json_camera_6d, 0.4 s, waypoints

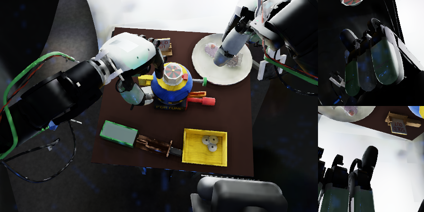R 152 -131 604, -78 15 61, -35 71 -61, 64, tips 43 116 71, 46 27 77, 21 76 6, 35 74 -10, 48 73 -25. L -13 -44 586, 71 49 51, 42 -87 25, 43, tips 31 -105 74, 31 -35 77, 20 -73 13, 36 -71 1, 49 -73 -16. Camera 767, 0 -35 -94
{"right": {"position": [0.152, -0.131, 0.604], "rotation": [0.525, 0.686, 0.503, -0.346, 0.712, -0.611], "gripper": 0.064, "thumb": [0.043, 0.116, 0.071], "index": [0.046, 0.027, 0.077], "middle": [0.021, 0.076, 0.006], "ring": [0.035, 0.074, -0.010], "little": [0.048, 0.073, -0.025]}, "left": {"position": [-0.013, -0.044, 0.586], "rotation": [-0.570, -0.036, 0.821, 0.417, -0.873, 0.251], "gripper": 0.043, "thumb": [0.031, -0.105, 0.074], "index": [0.031, -0.035, 0.077], "middle": [0.020, -0.073, 0.013], "ring": [0.036, -0.071, 0.001], "little": [0.049, -0.073, -0.016]}}

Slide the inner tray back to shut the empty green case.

{"right": {"position": [0.151, -0.094, 0.627], "rotation": [0.355, 0.836, 0.419, -0.463, 0.546, -0.698], "gripper": 0.063, "thumb": [0.043, 0.116, 0.071], "index": [0.046, 0.027, 0.077], "middle": [0.021, 0.076, 0.006], "ring": [0.035, 0.074, -0.010], "little": [0.048, 0.073, -0.025]}, "left": {"position": [-0.083, -0.029, 0.595], "rotation": [-0.501, 0.045, 0.864, 0.316, -0.920, 0.231], "gripper": 0.058, "thumb": [0.030, -0.108, 0.075], "index": [0.031, -0.031, 0.078], "middle": [0.020, -0.073, 0.013], "ring": [0.036, -0.071, 0.001], "little": [0.049, -0.073, -0.016]}}
